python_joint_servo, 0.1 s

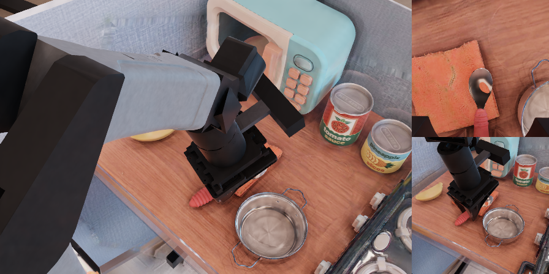R joints 12 92 49 -31 9 28, 275 50 14, 30 -11 -95, -29 -96 1, 39. Camera 33 -156 593, 42 40 -81, 68 -73 0
arm.servo_j([0.209, 1.598, 0.851, -0.537, 0.165, 0.480])
arm.gripper.move(0.039)

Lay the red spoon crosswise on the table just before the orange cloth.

arm.servo_j([0.199, 1.599, 0.852, -0.535, 0.160, 0.479])
